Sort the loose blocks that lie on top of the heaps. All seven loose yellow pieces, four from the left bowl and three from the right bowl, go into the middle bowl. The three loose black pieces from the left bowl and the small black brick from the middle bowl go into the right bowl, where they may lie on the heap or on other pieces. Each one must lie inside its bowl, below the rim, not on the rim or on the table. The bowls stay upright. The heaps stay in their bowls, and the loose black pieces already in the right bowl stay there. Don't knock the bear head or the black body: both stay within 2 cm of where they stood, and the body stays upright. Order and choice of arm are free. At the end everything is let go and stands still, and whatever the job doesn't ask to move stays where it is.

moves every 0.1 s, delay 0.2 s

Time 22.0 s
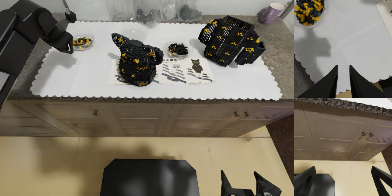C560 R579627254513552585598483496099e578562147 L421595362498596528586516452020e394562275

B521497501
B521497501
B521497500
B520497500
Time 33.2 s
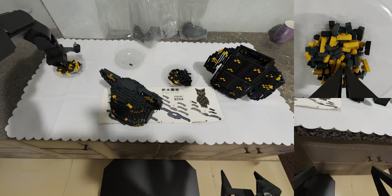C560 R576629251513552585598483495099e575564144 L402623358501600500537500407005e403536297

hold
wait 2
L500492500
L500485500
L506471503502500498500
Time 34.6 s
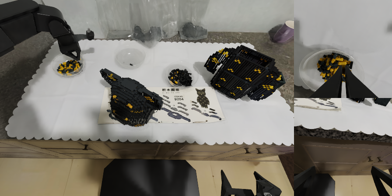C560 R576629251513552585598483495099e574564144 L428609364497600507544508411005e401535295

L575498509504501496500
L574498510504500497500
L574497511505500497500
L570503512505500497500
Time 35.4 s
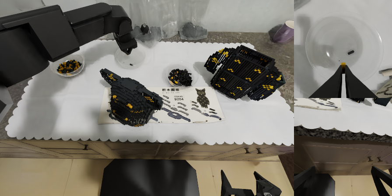C560 R576629250513552585598483495099e574564144 L480611372503598519546516413005e427541307

L493531506500497502500
L494519504
L497509503
L502502502
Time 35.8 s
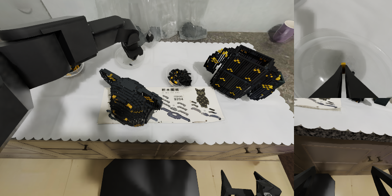C560 R576629251513552585598483495099e574564144 L482623375501598521548517414005e437545309

hold
hold
hold
L500494500500501499512
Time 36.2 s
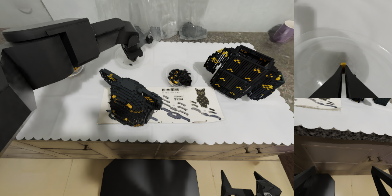C560 R576629251513552585598483495099e574564144 L482625376501598520548517414005e439546309

L500490499499502500512
L499487499499510501509
L502486500499517502500
L496484503498523505500
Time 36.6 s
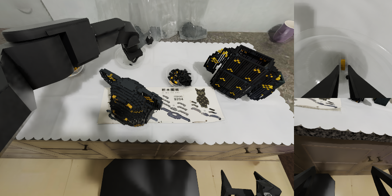C560 R576629251513552585598483495099e574564144 L483626373502599517542514410016e439545310

L492483505498527506500
L493483507498528507500
L495485505497529507500
L495487505498528507500
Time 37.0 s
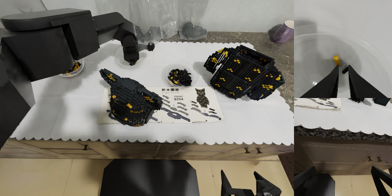C560 R576629251513552585598483495099e574564144 L481625371501599511507511401016e443540311

L493487505498526507500
L493487503498523507500
L495488503499520506500
L499492502499516503500
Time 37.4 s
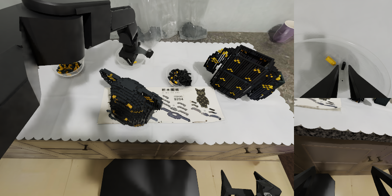C560 R576629251513552585598483495099e574564144 L479624369496600505465504407016e456533314

L500495501500512502500
L503497502501507502500
L504497502
L504495504
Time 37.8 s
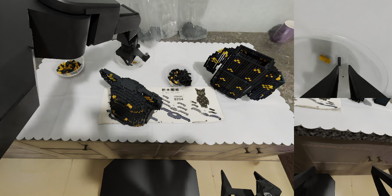C560 R576629251513552585598483495099e575564144 L476625368492600504448499415016e460531314

L502495503
L500495504
L500495503
L500495504
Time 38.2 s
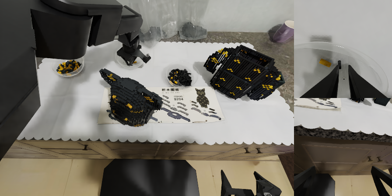C560 R576629251513552585598483495099e575564144 L477625368492600504446499416016e461531314

L501494503
L501495503e496500500
L501495503
L504499499499498497500
hold
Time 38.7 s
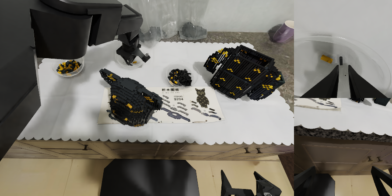C560 R576629251513552585598483495099e575564144 L478624370492599506445500416016e461531314

L498500500
hold
hold
hold
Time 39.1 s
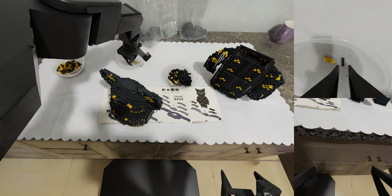C560 R576629251513552585598483495099e575564144 L478623370492600505446500416016e461531314

hold
hold
hold
L499500501
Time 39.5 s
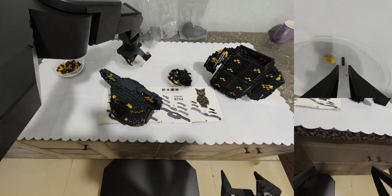C560 R576629251513552585598483495099e575564144 L478623370492600505446500416016e461531314

L499501501
L498503502
L499505502
L500509500
L501513498
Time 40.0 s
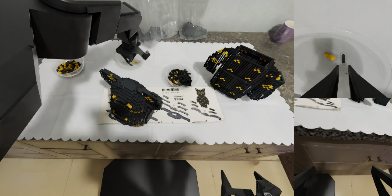C560 R576629251513552585598483495099e575564144 L476623371493600505447501415016e462531313

L502513495
L501510495e499509499
L502506497e497506499
L508507494498500497500
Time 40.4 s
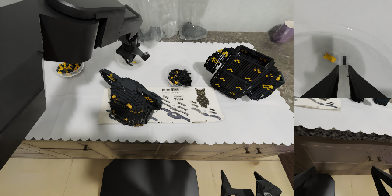C560 R576629251513552585598483495099e575564144 L475625372489599507445500416016e464533313

L503507494
L502506495
L502505495
L502505495
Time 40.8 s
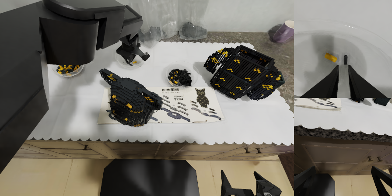C560 R576629251513552585598483495099e575564144 L476625372492599507446501416016e463534313

L502504496
L502503497
hold
hold
hold
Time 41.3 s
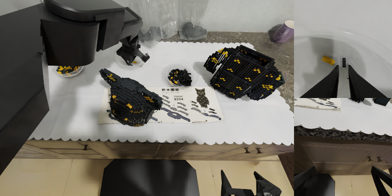C560 R576629251513552585598483495099e575564144 L476626371492599506446500416016e463535313

L502501499
L503502498
L503501498
L502500499
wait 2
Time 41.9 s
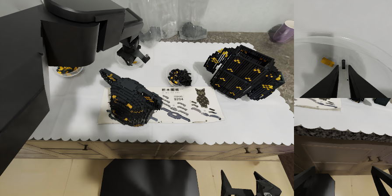C560 R576629251513552585598483495099e575564144 L477627371491599506446500416016e463535313

hold
L501499500500499499489
L501499500500500499489
hold
hold
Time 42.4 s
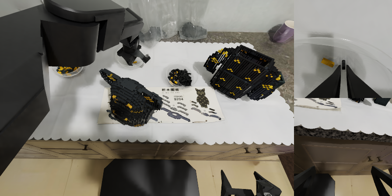C560 R576629251513552585598483495099e575564144 L477627371492599506446500416006e463535313

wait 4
L501492500
L502484500
L507469498
L505455502502501498500
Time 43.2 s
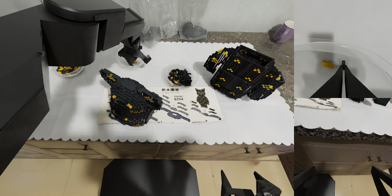C560 R576629251513552585598483495099e575564144 L479627369491600505445499417003e462534313

L524448500504504496500
L542453491504506496500
L564475478503509493500
L571489474503510493500
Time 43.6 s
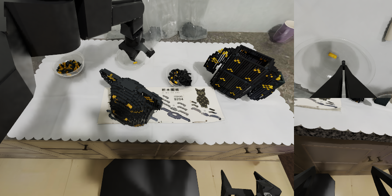C560 R576629251513552585598483496099e575564144 L485612365493600506444501417003e454528314

L572495472502510494500e525499500
L574503466500510494500e534501500
L564503471503510499500
L561501475502507497500
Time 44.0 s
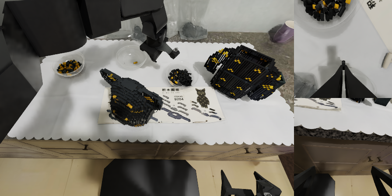C560 R576629251513552585598483495099e574564144 L510608356503600509436509424003e456527314

L550515479500505497500
L542526484500504497500
L520531496
L505530502500499500500
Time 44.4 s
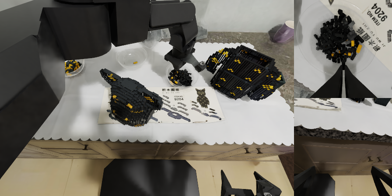C560 R576629251513552585598483495099e574564144 L535612345510599512427515433003e470530312

L497521507
L494511505
L498503504
L499501503
